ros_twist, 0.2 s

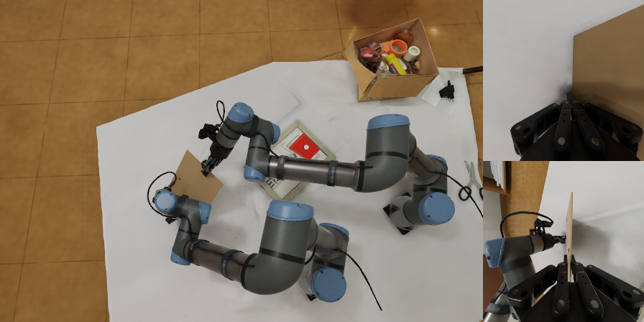R 578 411 219, -17 65 -74, 19 -72 -67, 9. L 528 603 16, -2 7 -100, 25 -97 -7, 0. Camera 294 414 1265, 23 -13 -96, -53 -85 -1

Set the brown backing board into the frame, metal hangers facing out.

right_twist: {linear: {x: 0.000, y: 0.000, z: 0.000}, angular: {x: 0.00, y: 0.00, z: 0.00}}
right_gripper: {position: 0.000}
left_twist: {linear: {x: 0.000, y: 0.000, z: 0.000}, angular: {x: 0.00, y: 0.00, z: 0.00}}
left_gripper: {position: 0.000}
